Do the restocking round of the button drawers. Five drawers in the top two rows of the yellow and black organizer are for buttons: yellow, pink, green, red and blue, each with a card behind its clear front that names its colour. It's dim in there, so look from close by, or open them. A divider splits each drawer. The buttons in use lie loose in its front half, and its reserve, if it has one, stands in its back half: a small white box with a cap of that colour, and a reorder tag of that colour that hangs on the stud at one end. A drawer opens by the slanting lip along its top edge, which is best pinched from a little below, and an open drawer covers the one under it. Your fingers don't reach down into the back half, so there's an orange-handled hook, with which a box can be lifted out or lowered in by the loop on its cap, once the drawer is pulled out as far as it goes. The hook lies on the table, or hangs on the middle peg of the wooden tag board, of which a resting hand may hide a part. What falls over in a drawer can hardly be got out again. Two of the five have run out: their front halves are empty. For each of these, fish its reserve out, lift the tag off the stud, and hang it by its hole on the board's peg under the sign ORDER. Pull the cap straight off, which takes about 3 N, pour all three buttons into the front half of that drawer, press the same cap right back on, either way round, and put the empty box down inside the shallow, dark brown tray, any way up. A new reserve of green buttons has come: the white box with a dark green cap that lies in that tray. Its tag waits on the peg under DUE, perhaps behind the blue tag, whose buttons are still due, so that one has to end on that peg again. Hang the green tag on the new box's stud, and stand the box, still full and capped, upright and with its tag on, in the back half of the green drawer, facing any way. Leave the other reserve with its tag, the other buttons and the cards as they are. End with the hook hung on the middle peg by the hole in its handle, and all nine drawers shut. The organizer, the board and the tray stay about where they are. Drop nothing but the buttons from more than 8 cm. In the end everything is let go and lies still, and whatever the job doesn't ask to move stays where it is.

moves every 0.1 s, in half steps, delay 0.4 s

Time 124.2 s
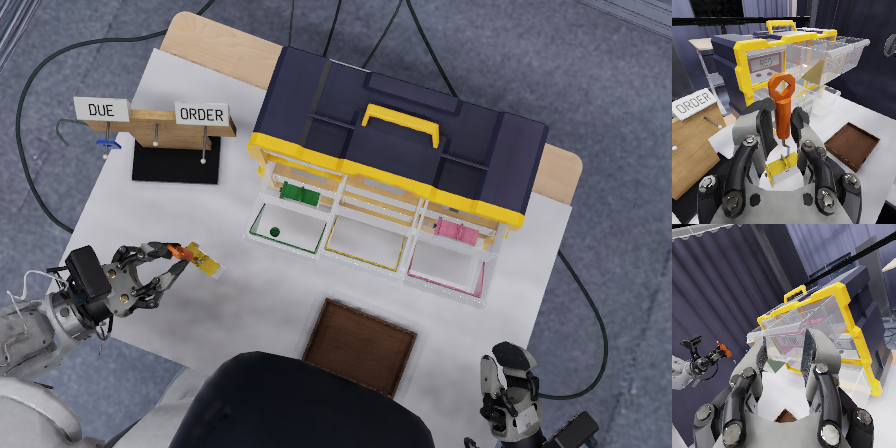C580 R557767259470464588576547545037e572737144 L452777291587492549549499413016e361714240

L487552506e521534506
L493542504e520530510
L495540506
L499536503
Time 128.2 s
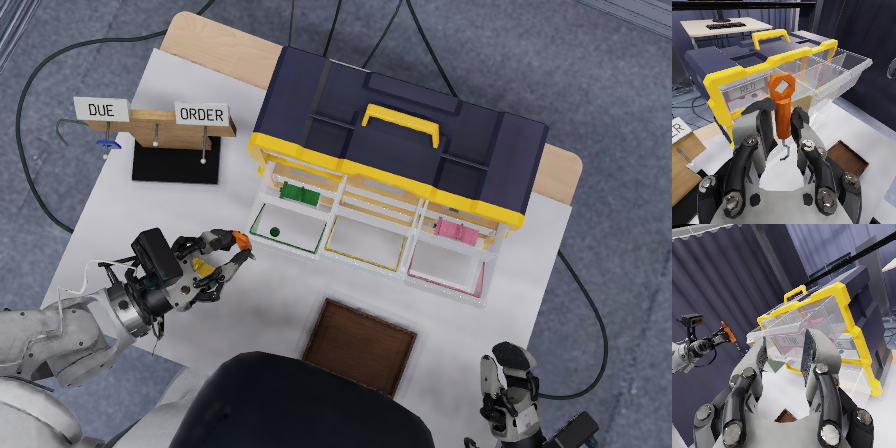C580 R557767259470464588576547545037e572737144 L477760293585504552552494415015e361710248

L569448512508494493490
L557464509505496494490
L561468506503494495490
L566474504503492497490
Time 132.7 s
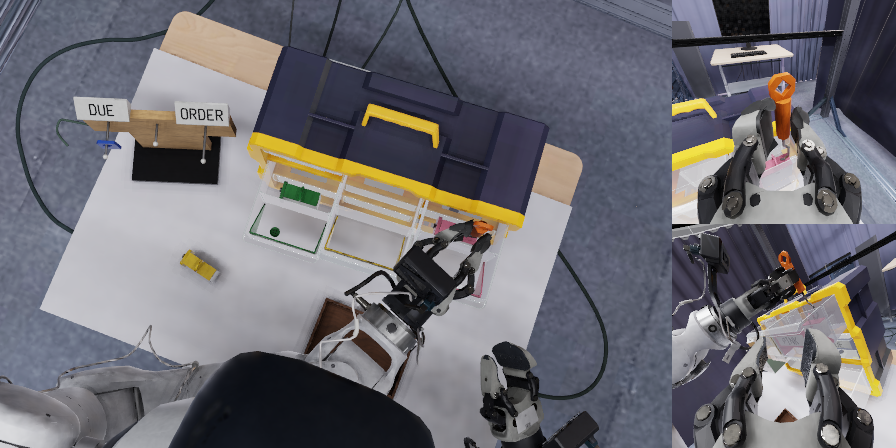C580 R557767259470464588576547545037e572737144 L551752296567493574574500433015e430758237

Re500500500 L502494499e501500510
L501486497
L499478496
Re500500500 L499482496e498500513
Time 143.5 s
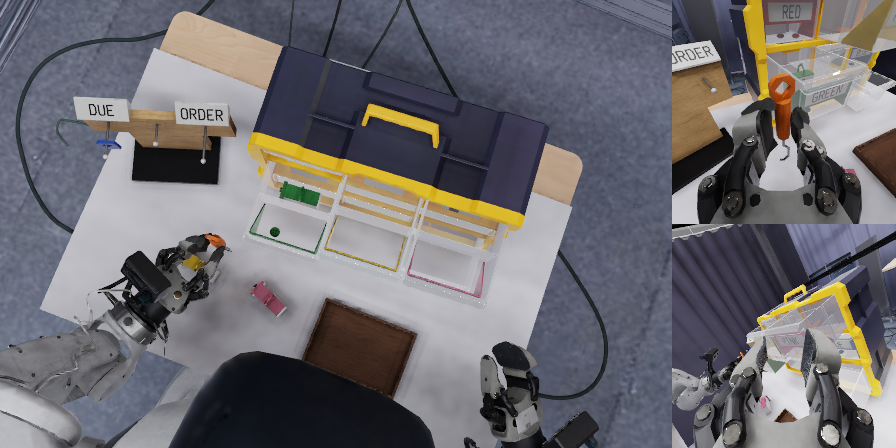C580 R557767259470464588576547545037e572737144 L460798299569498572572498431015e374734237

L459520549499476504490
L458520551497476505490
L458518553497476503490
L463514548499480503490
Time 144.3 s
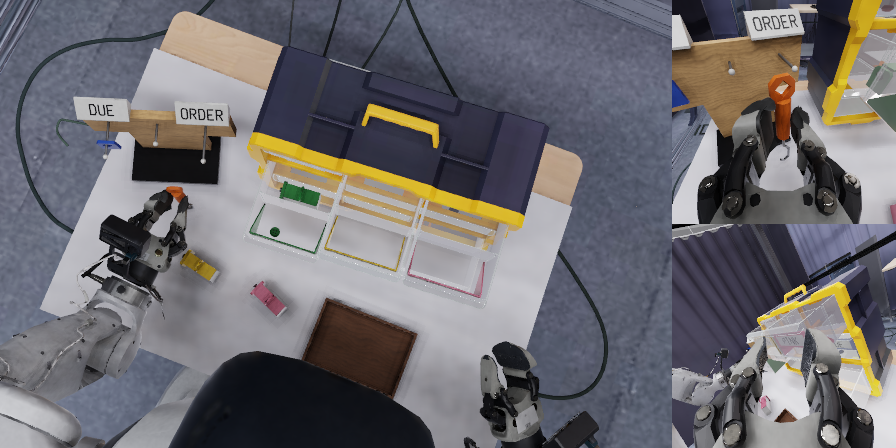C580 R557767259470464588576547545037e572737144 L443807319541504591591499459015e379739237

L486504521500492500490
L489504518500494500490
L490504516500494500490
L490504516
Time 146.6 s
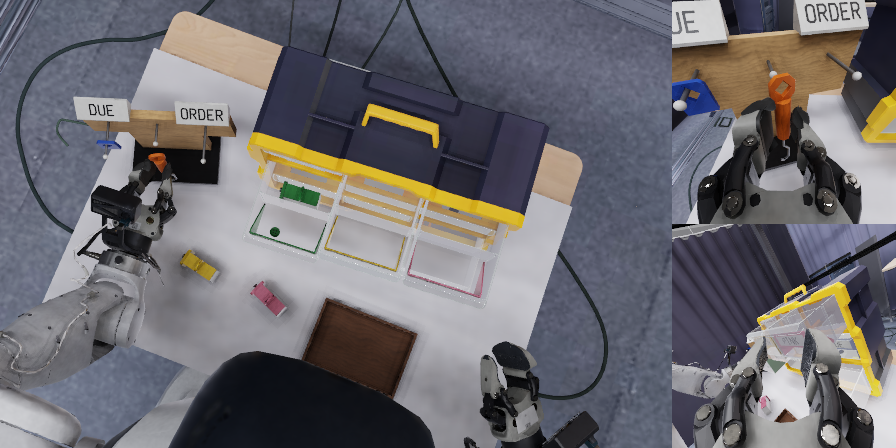C580 R557767259470464588576547545037e572737144 L436810332529505596596500471015e382742240

L499500515
L500500515
L500500515
L501500508
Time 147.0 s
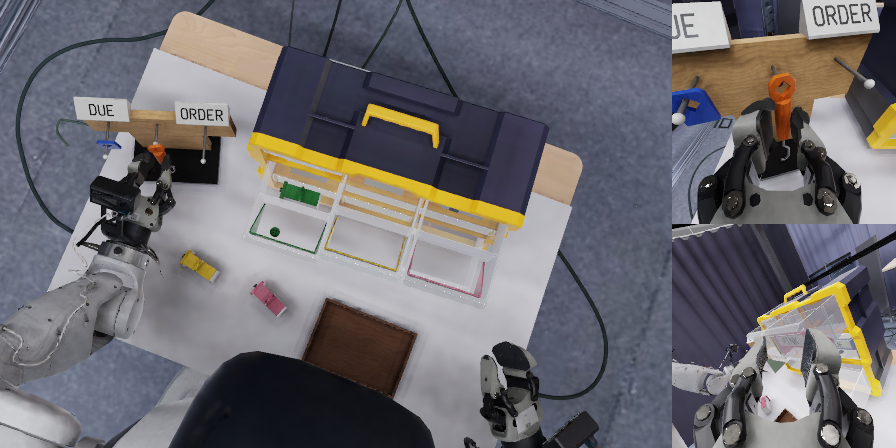C580 R557767259470464588576547545037e572737144 L435810336529505596596500471015e383742242

L501500508
L504500511
L504500511
L504502505
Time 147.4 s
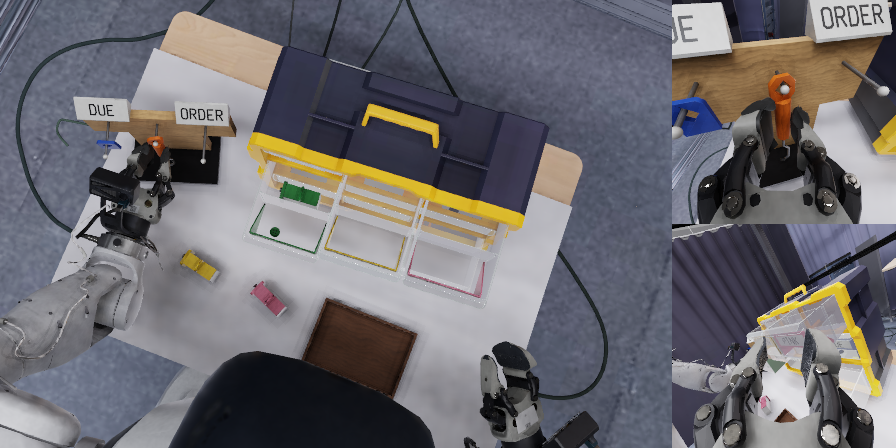C580 R557767259470464588576547545037e572737144 L435810338528505596596501471015e384742244

L502506499
L501504497
hold
hold
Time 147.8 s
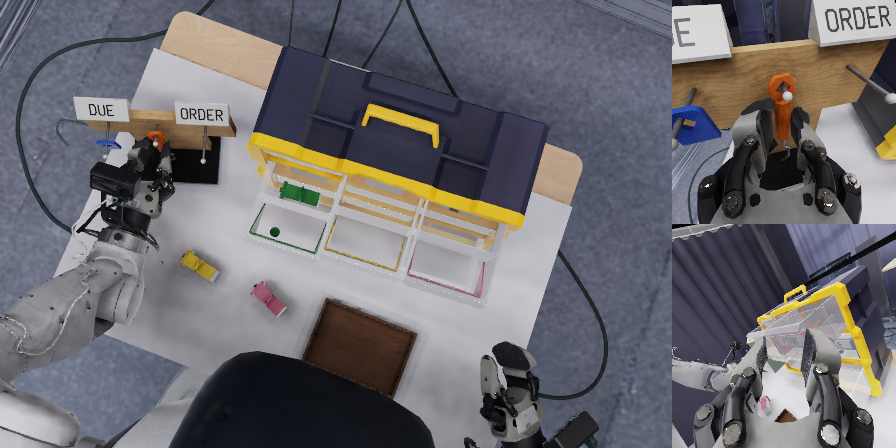C580 R557767259470464588576547545037e572737144 L435810340528505596596500472015e384743244

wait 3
L501502497500500500522
L502502499500500500522
L502500499500500500517
hold
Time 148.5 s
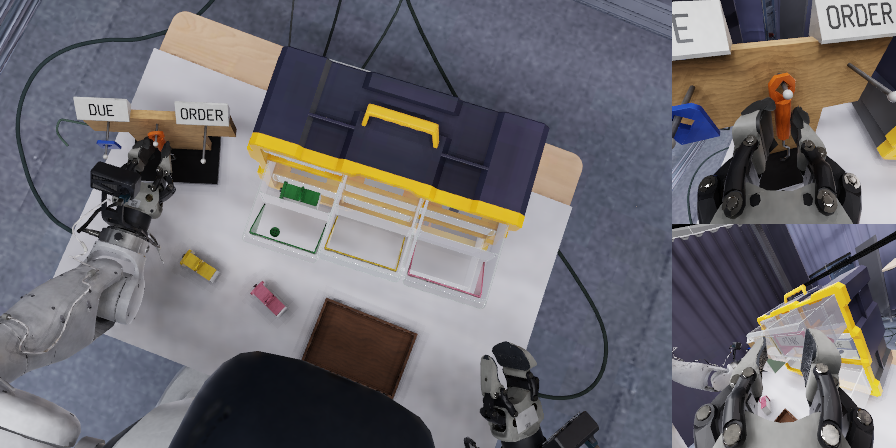C580 R557767259470464588576547545037e572737144 L435810341528505596596500472015e385743245

hold
hold
hold
hold
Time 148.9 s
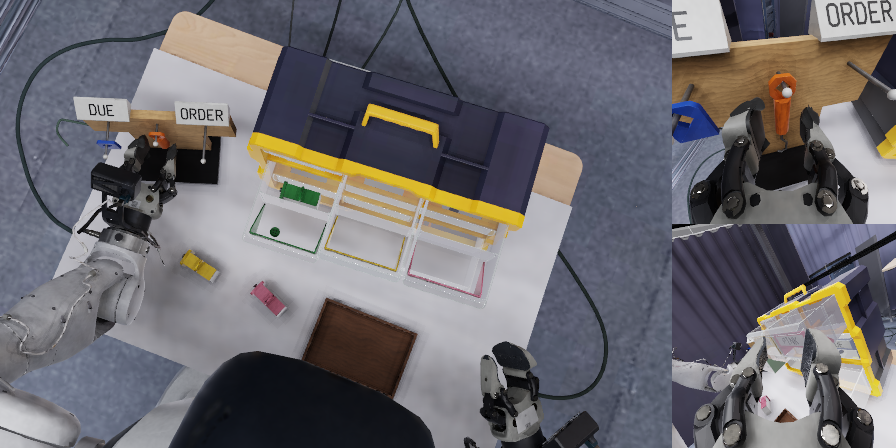C580 R557767259470464588576547545037e572737144 L435810340528505596596500472035e385743244

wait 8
L494500481
L488498462
L498500440498502501500
L512500431496504501500
L518500438496506499500
L528500443496508499492
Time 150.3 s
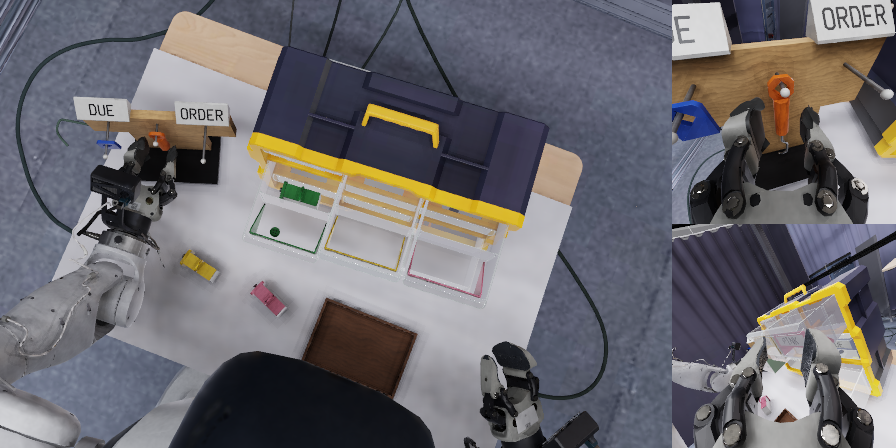C580 R557767259470464588576547545037e572737144 L435810338529505596596500471036e384743243

L538500442496508501492
L545500437496508501494
L527502460e494496502
L527502460496504499493e495496504
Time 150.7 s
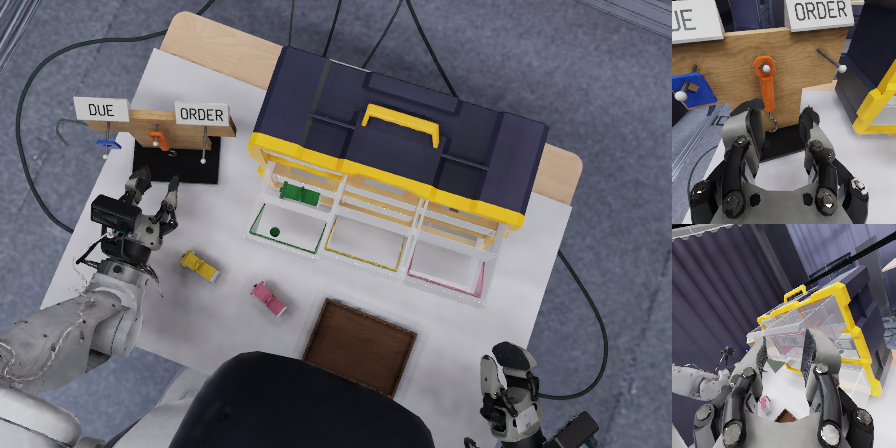C580 R557767259470464588576547545037e572737144 L436809327531506595595500469036e380740239

L539498452496508501494
L548496441496510499500
L527502460496506501500
L530502461494506502490
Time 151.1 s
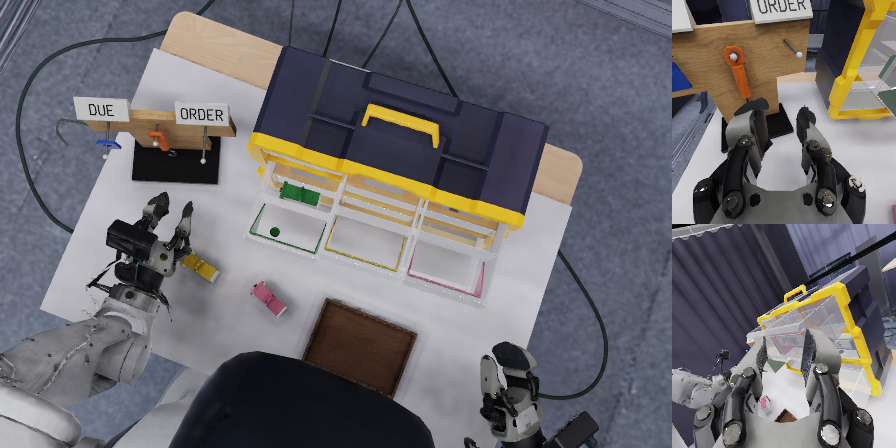C580 R557767259470464588576547545037e572737144 L444809316535509593594501465027e379739237

L542498453494508502490
L550498440494510500494
L530500463496506499500
L536498470494508502487e501500510
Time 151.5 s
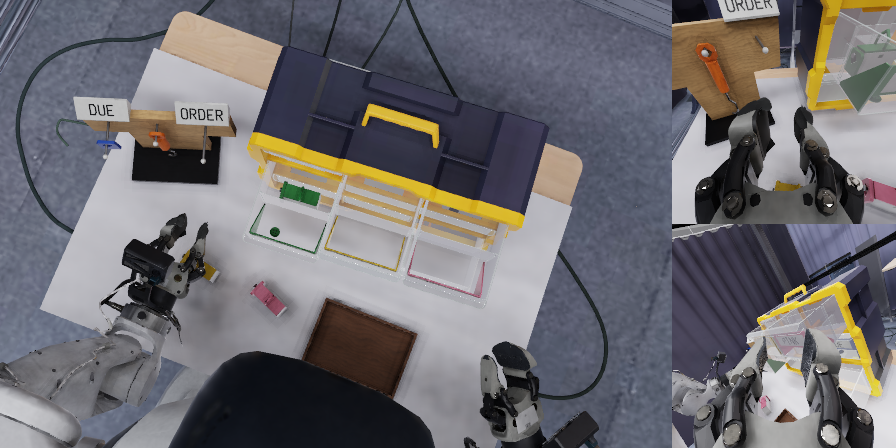C580 R557767259470464588576547545037e572737144 L451809308540512591591501460021e378739236

L550496465495512504487
L564492459494516502495
L566494471494516502500
L571490480494516502500
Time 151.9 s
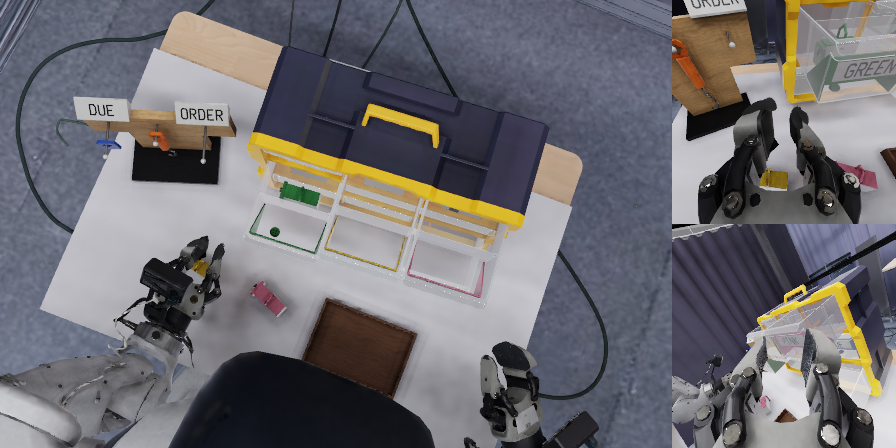C580 R557767259470464588576547545037e572737144 L459808299545515588589501455009e379739235

L575490485494514502500
L548492491496508499500
L538492507497506499500
L541496518498508501500
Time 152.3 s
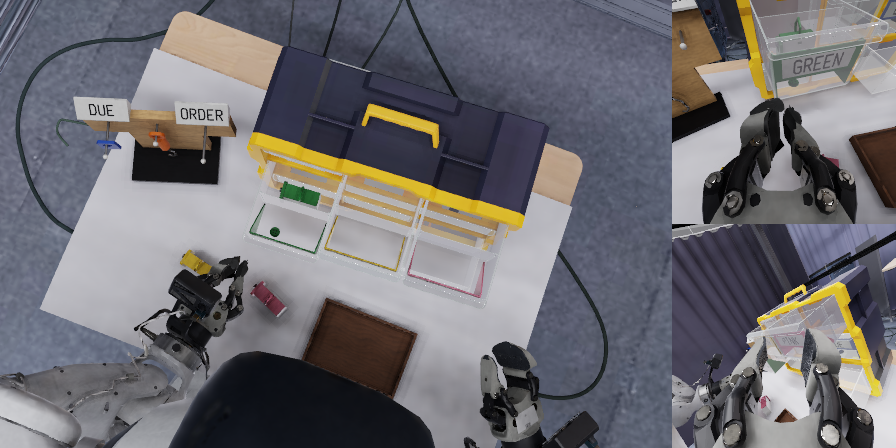C580 R557767259470464588576547545037e572737144 L469808292553520583584501446000e379739238

L539492536
L528494548
L521498558
L521498565
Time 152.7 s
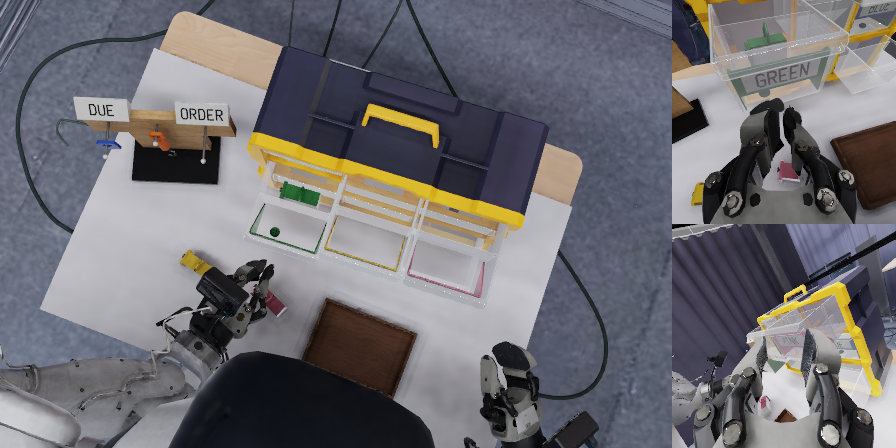C580 R557767259470464588576547545037e572737144 L481807291558524578580501440000e382741242

L522496571
L523496572
L523496566
L520496557
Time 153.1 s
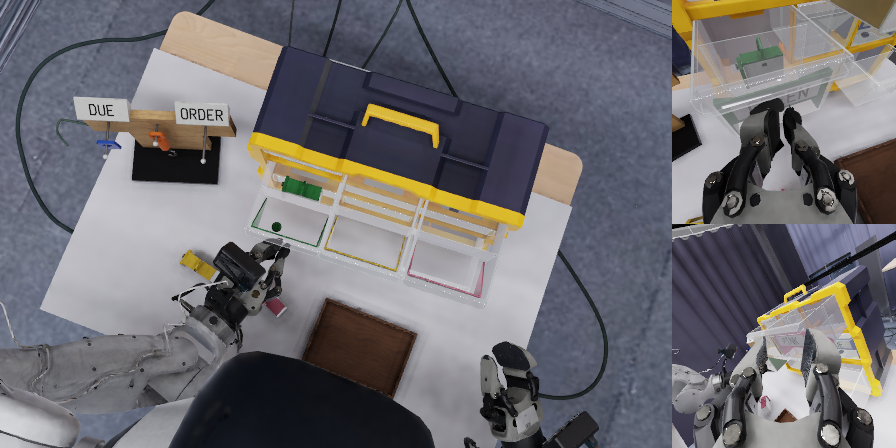C580 R557767259470464588576547545037e572737144 L486807299560524576579500438000e385743246

L515496546
L509496529
L507498523
L509500522
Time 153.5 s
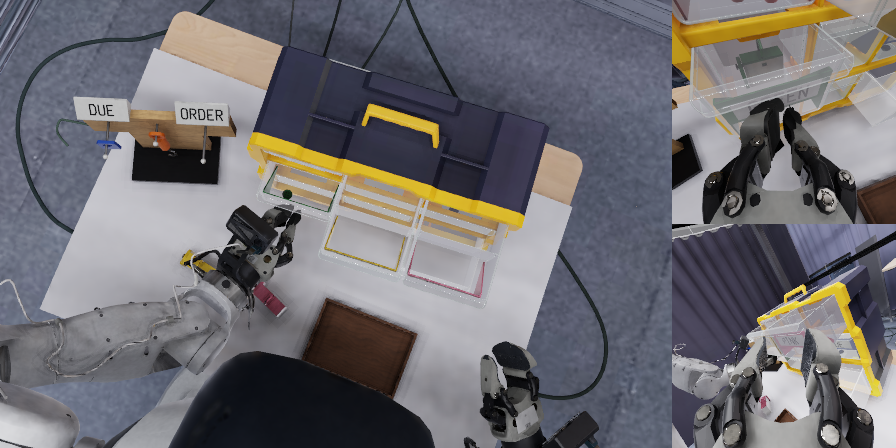C580 R557767259470464588576547545037e572737144 L490807312560524576579500438000e389744252

L508498525
L507498521e508498518
L508498518e507498517
L507496517
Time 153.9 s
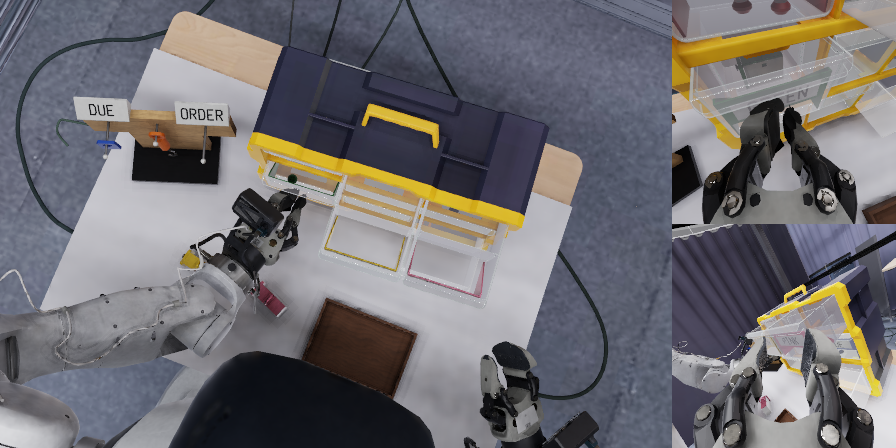C580 R557767259470464588576547545037e572737144 L492807318560524576579500438000e391745254

L505498515
L507500515
L506500511
L504498505
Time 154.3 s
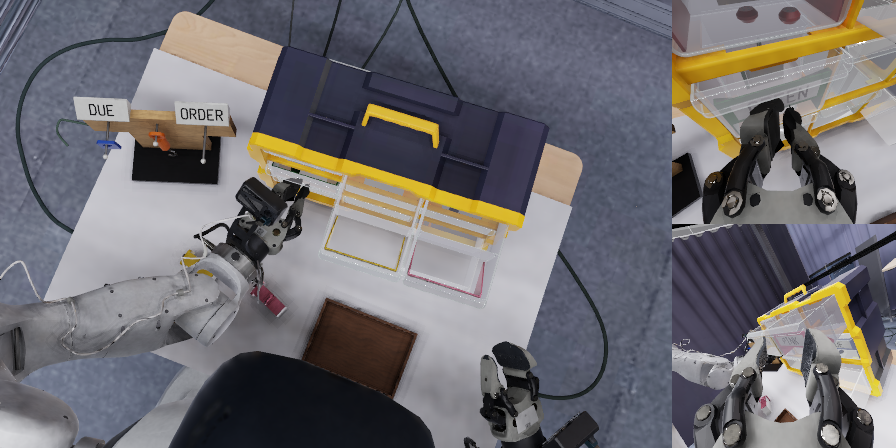C580 R557767259470464588576547545037e572737144 L493806322560524577579500438000e393745257

hold
hold
hold
hold
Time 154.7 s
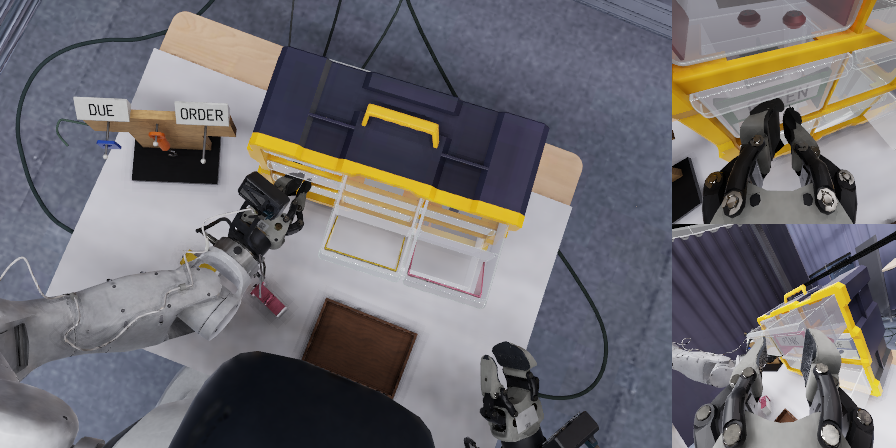C580 R557767259470464588576547545037e572737144 L494807324560524577579500438000e394745258

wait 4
L502500506
L503500510
L501500508
L499500504
L499500504
L497498505
L497498503
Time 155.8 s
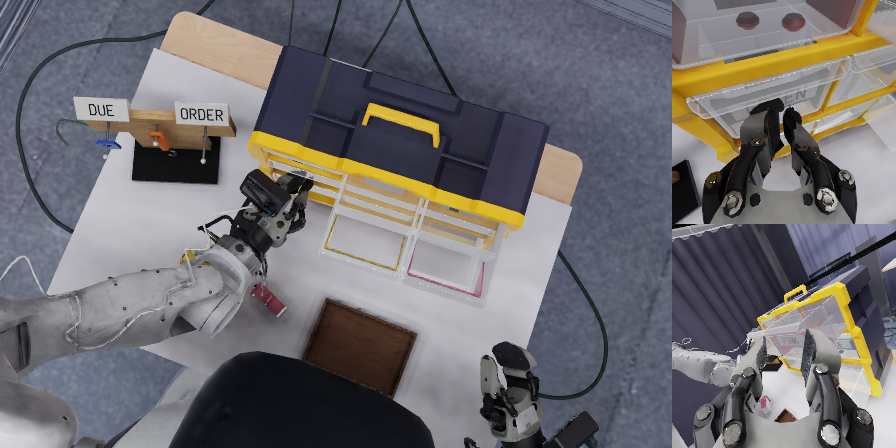C580 R557767259470464588576547545037e572737144 L495806325560524576579500438000e394745258

L497498503
L497498503
L497498503
L497498503
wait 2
Le501488529
Le505476555
L504498501e510470566
L506498500e517468566
L506498498e522466564
L506498498e528466562
L506498498e531466559
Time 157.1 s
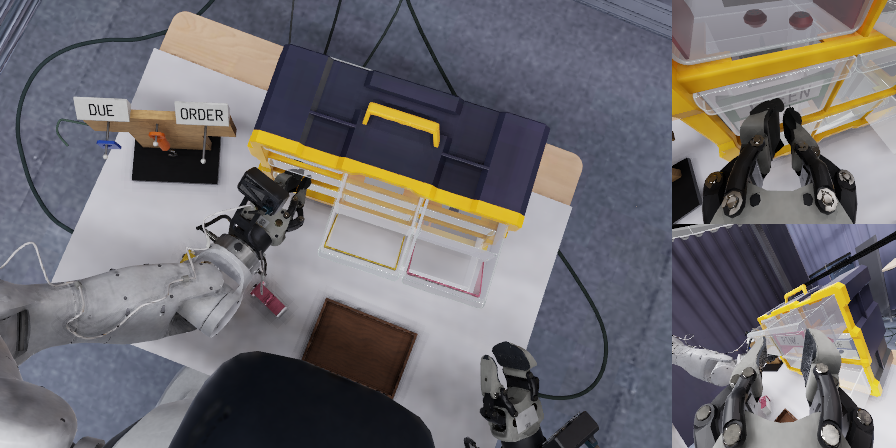C580 R557767259470464588576547545037e572737144 L494807326559524577580499439000e395742265

L508498498e537466556
L508498498e542466552
L506498498e547466548
L506498498e542472539
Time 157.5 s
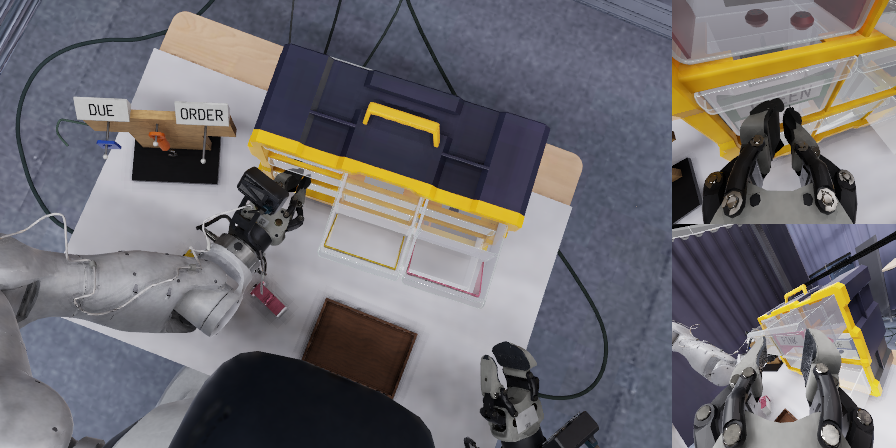C580 R557767259470464588576547545037e572737144 L494807326559524577580499440000e400735278

L506498498
L506498498
hold
hold
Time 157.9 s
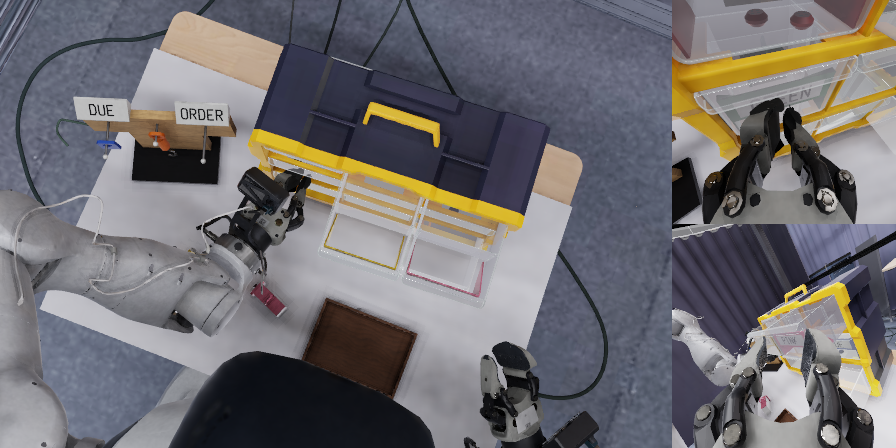C580 R557767259470464588576547545037e572737144 L494807326559524577580499440000e408729287

hold
hold
hold
L491502478496496501514
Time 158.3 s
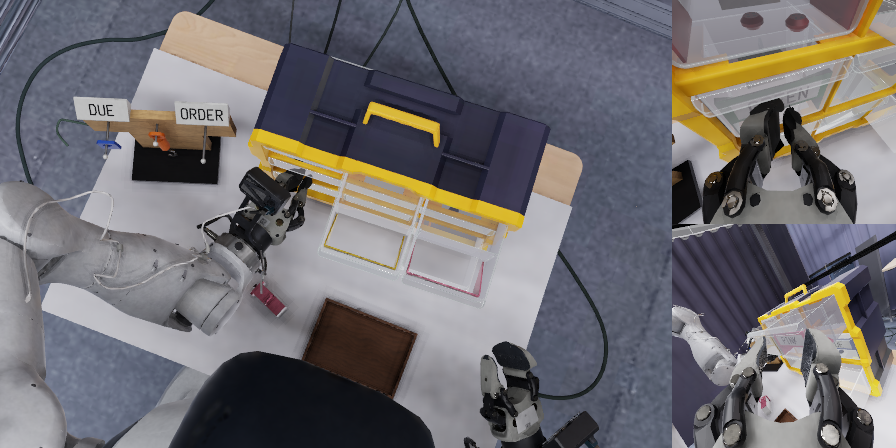C580 R557767259470464588576547545037e572737144 L494806326560524577579500439000e410728289

L480504456494494500506
L466512454485484499505
L456520468479474498500
L460516473475472495506
L458516473475472495506
L459514475475472495509
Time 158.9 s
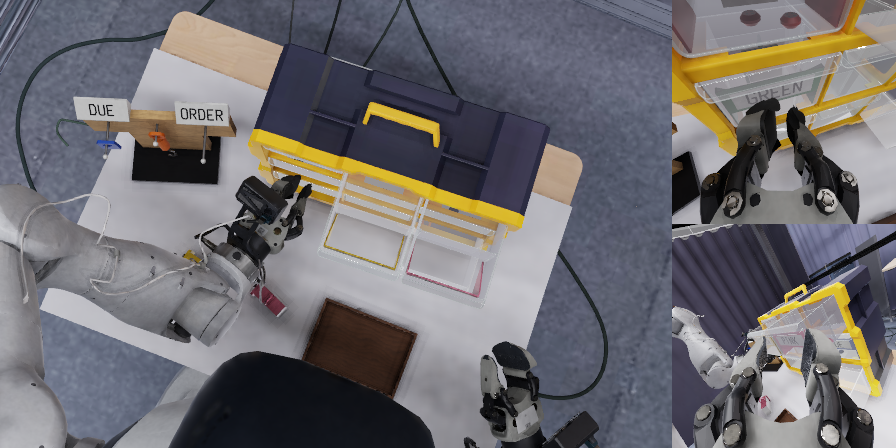C580 R557767259470464588576547545037e572737144 L493806322558524578580499440007e409728288

L459516475476470497507
L461514477476470497509
L462514474475472495506e483506485
L461514477475472495509e483502486
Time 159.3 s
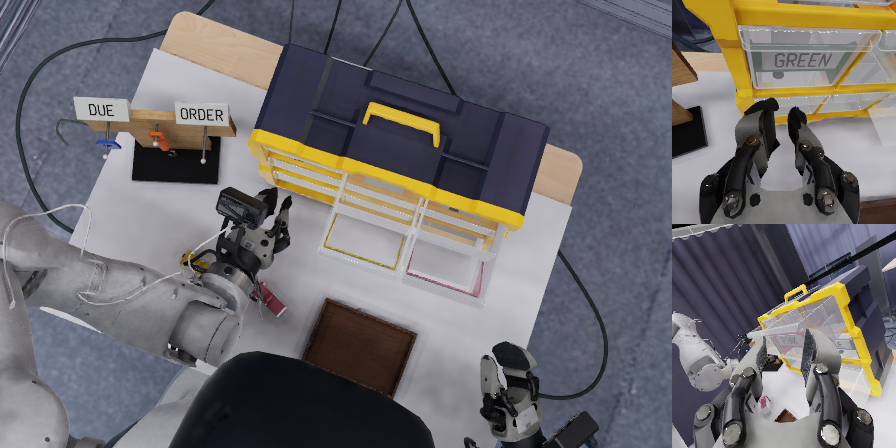C580 R557767259470464588576547545037e572737144 L483809317541537583591487461011e403731284

L463514476475472495507
L465512475475472495510
L465512475476472497507
L466512477478472497510
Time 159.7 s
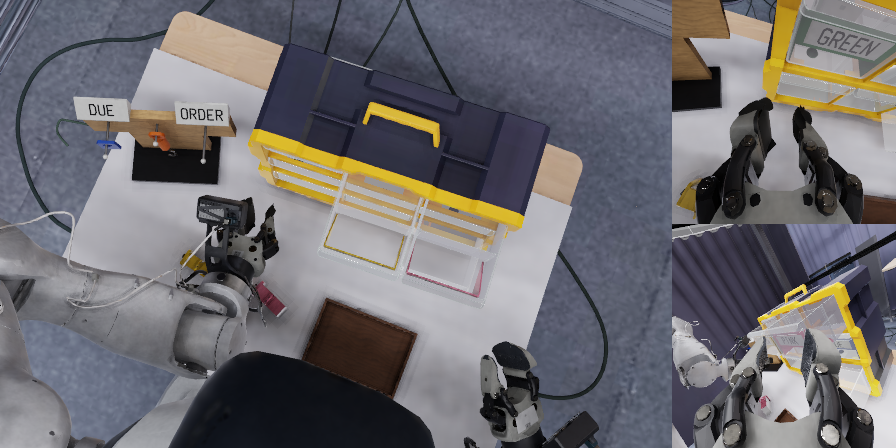C580 R557767259470464588576547545037e572737144 L475812313524551582597480484021e399733280

L466512477477472495508
L466512477475470495511
L467510477476470497507
L470510478478472497507
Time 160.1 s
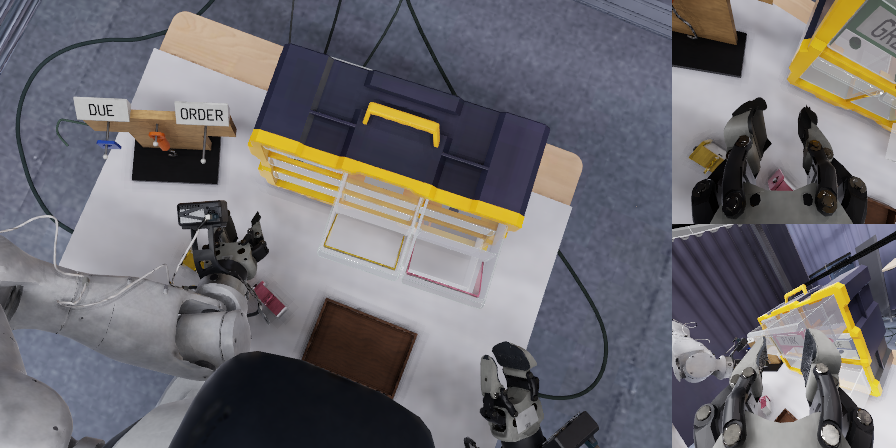C580 R557767259470464588576547545037e572737144 L469814310511563577597477506032e396733277

L470510478478472497500e494494502
L470508478479470498500e496492508
L474504483480472498500
L476504483480470496500
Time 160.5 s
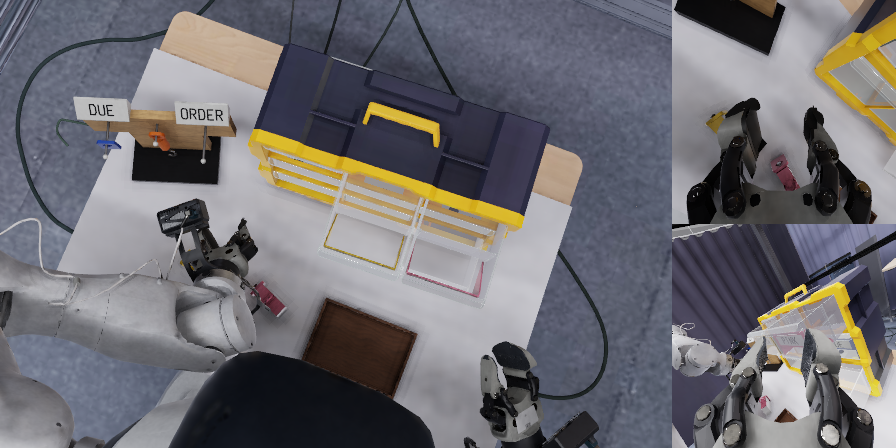C580 R557767259470464588576547545037e572737144 L461817305496577564592477533045e393734274

L471504482480470498500
L472506479480470498500
L472506479480470498500e497484516
L471510482481470500500e498480520
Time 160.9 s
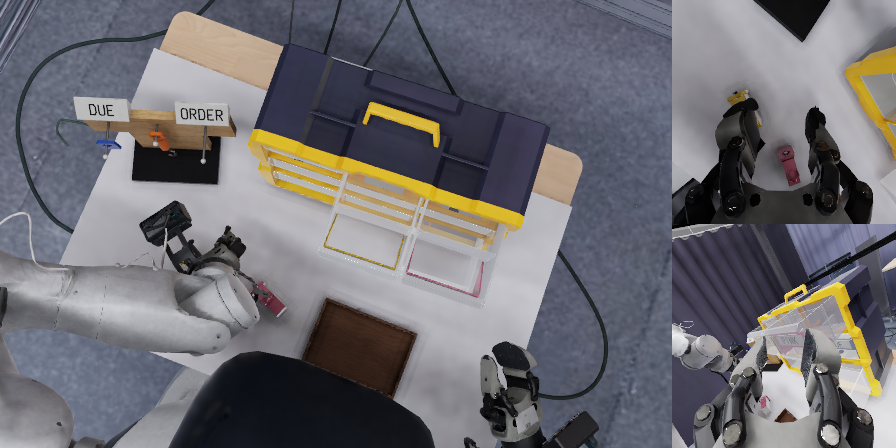C580 R557767259470464588576547545037e572737144 L455819300485586548581483556047e392733274

L474508490481474500500
L484506495489484499500
L489510504498492501500
L491518499496496501500
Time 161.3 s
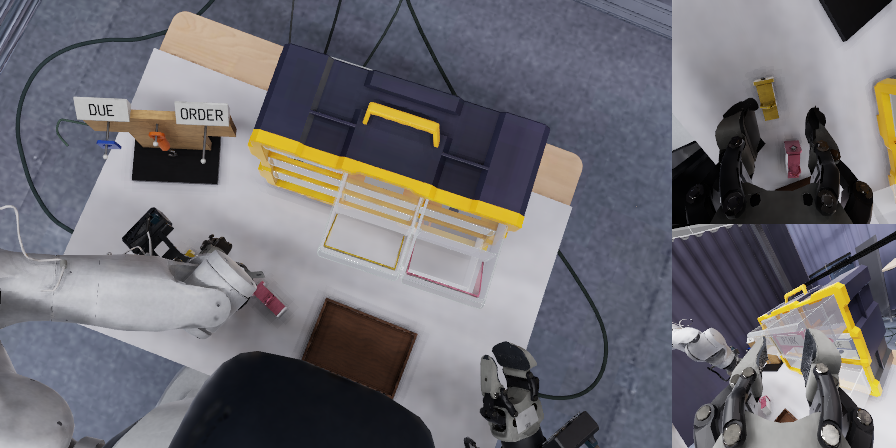C580 R557767259470464588576547545037e572737144 L450821295477593530566492575047e391732275

L491520497496496499500e504490513
L492518494e503486516
L490512501498498501500
L491512499496496501500
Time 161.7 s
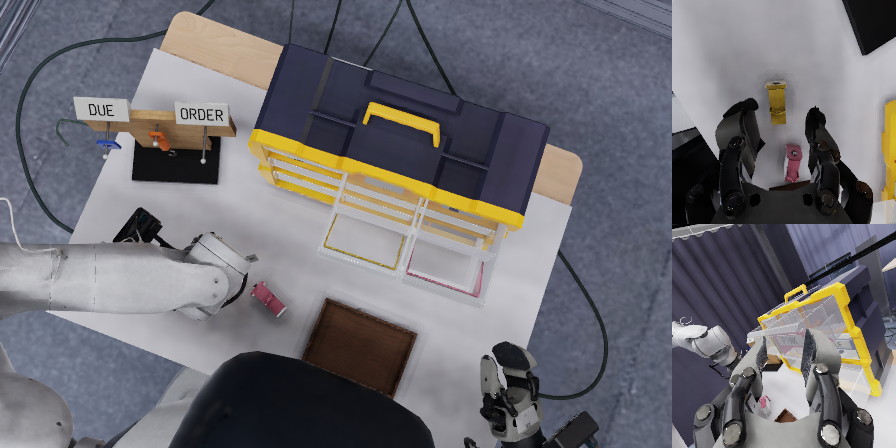C580 R557767259470464588576547545037e572737144 L446823295474594521558497582047e390730276

L491514499
L495512497497498499500
L496508495
L496504495e502494508
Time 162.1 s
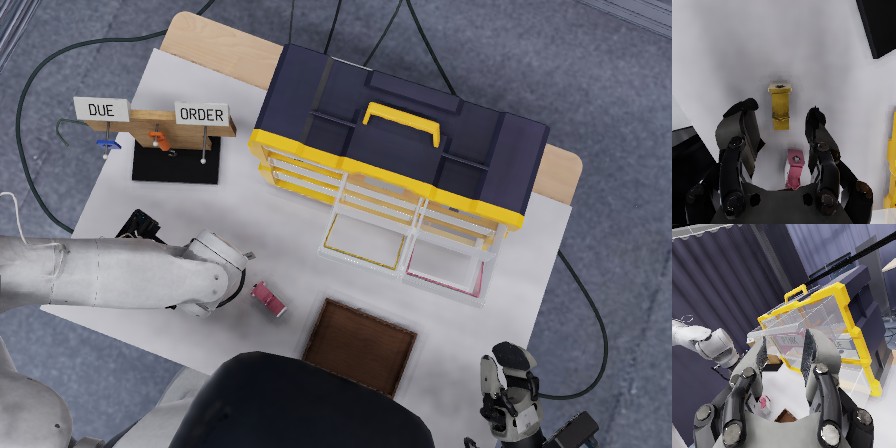C580 R557767259470464588576547545037e572737144 L445826294474595518556499583047e391729278

L497502497e502494508
hold
hold
L497502497
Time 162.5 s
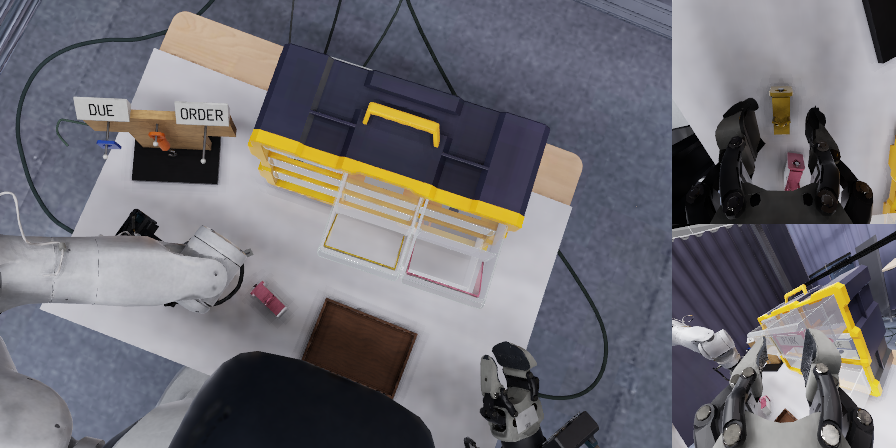C580 R557767259470464588576547545037e572737144 L445827295474595517555500584047e391729278

L497502497
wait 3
L497520499
L497534499
L497536497501502502500
L499522498
L499518498
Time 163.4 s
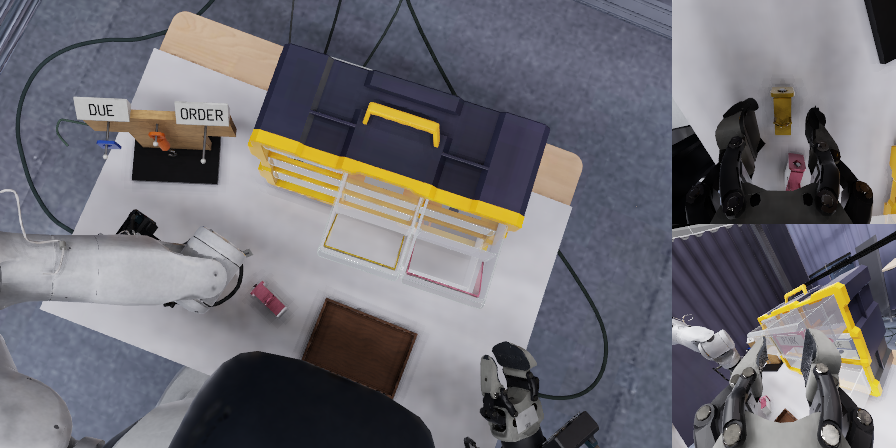C580 R557767259470464588576547545037e572737144 L444827294474595517555500584047e391728279

L498518501
L496518499e508498506
L497516499e507498508
L499512504
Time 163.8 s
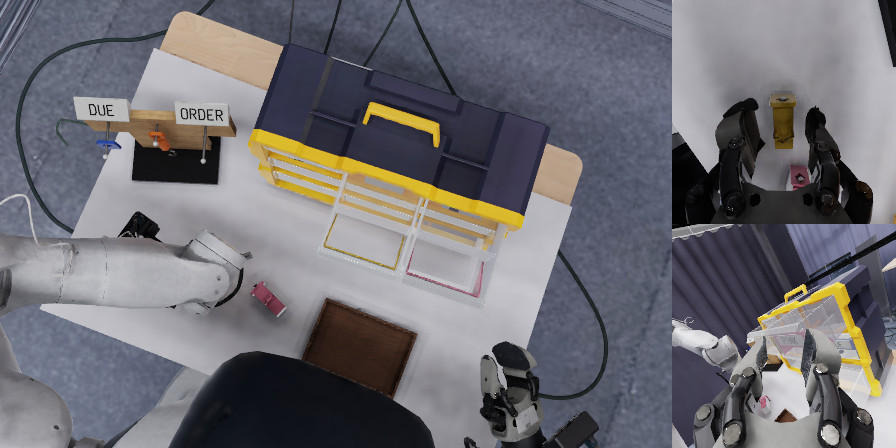C580 R557767259470464588576547545037e572737144 L443834295474595518555500583047e393730278

L500512506
L499512504
L501508502
L502504499499500498460
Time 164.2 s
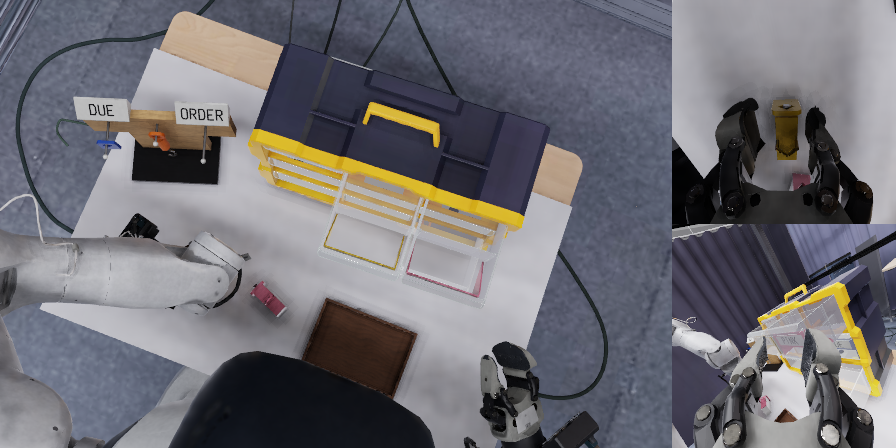C580 R557767259470464588576547545037e572737144 L442837295474595517555500583047e395731279

L502502499499500498460
L500500500500500500466
L499500498500500500470
L499500498500500500470
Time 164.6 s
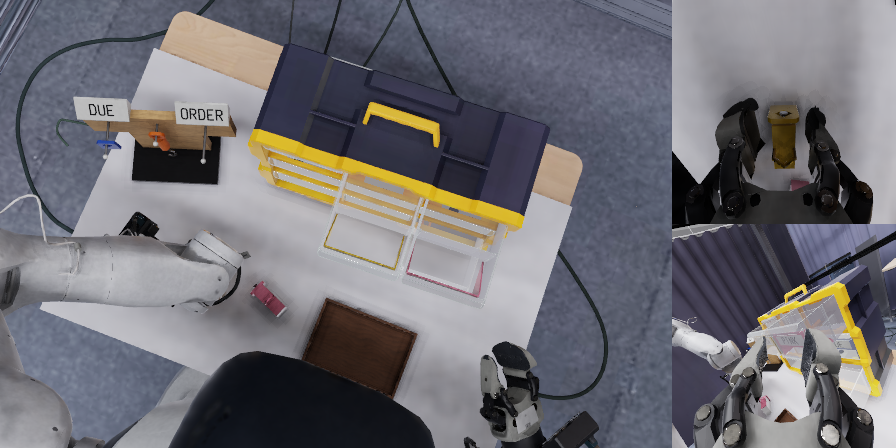C580 R557767259470464588576547545037e572737144 L442839296474595518555500583041e395731279

L500500500500500500470
hold
hold
hold
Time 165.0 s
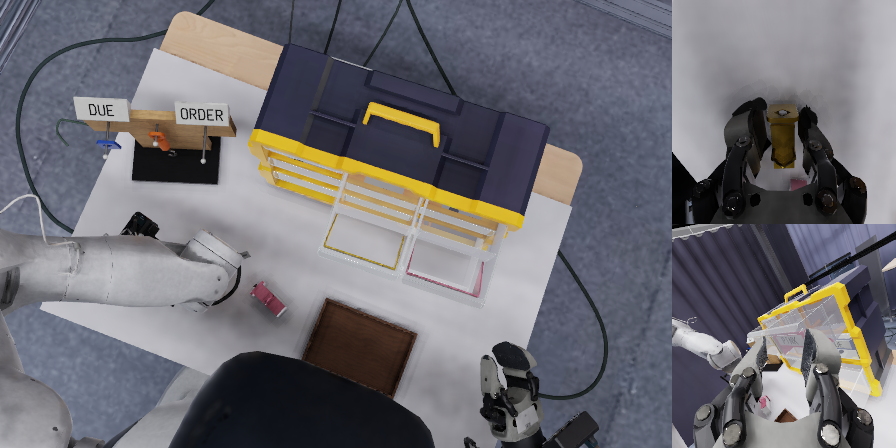C580 R557767259470464588576547545037e572737144 L442839296474595517555500583031e395731279

hold
L502496499
L500490500
L497492503
L495496506
L494498508
L491498511
L490498514
L488498514
L489498512
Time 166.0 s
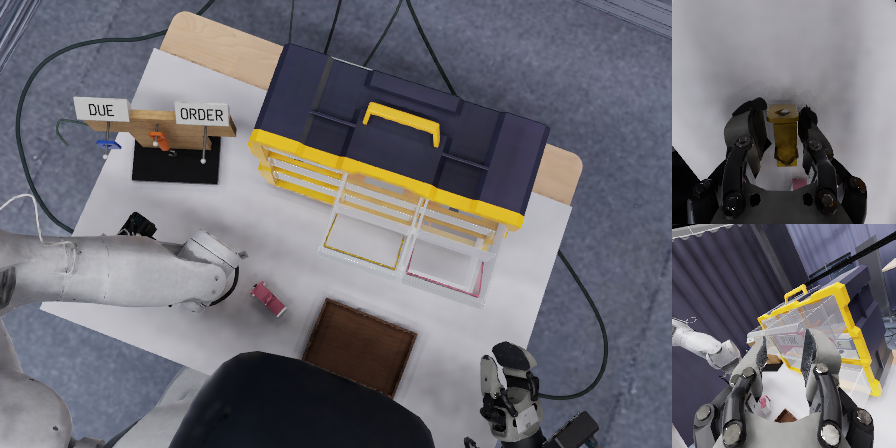C580 R557767259470464588576547545037e572737144 L441839295474595517555500583031e394730279

L494498508
L499498504
L499498504
L499498504
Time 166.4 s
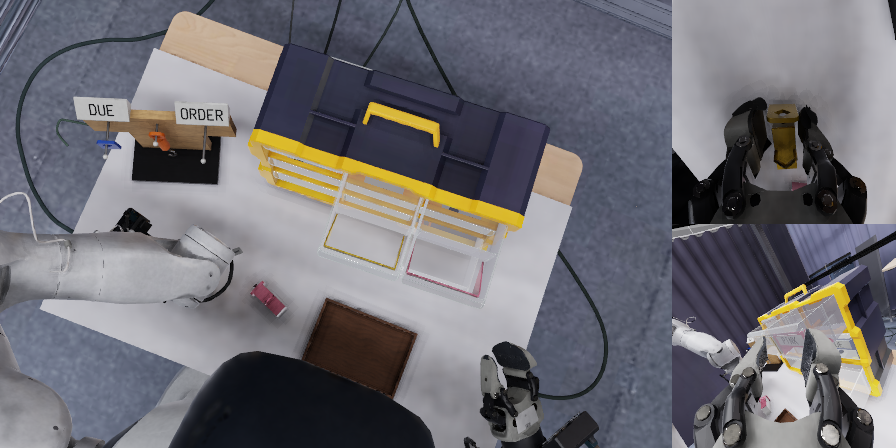C580 R557767259470464588576547545037e572737144 L439838297474595517555500583031e393729279

L501498504
L501498504
L501498504
L501498504
L501498504
L501498504
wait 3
L493486504
L485472507
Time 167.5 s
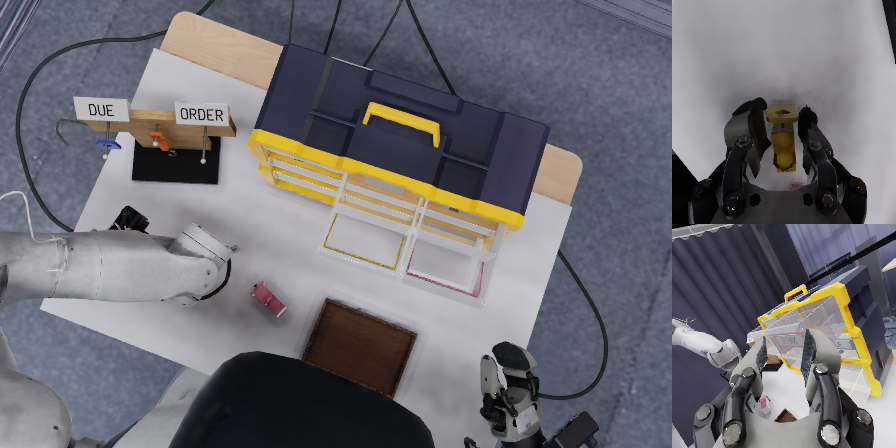C580 R557767259470464588576547545037e572737144 L438838298474595517555500583031e392729279

L488448510500504500490
L497430511500506500490
L512434524500516500490
L520446531500528500490
L522458531503532501490
L521466527503534501490
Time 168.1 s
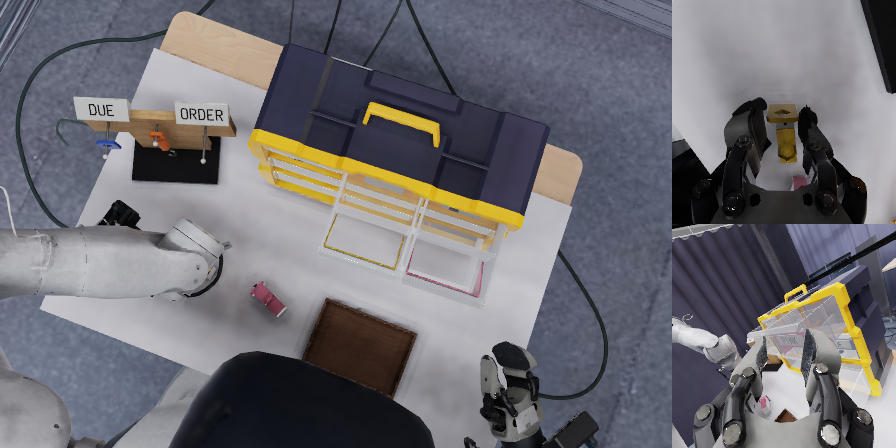C580 R557767259470464588576547545037e572737144 L436833299474595517556501583031e389725279

L521474521500534500490e505468523
L519476519500534500490e506464525
L517474522501536502490
L521474521501534502490
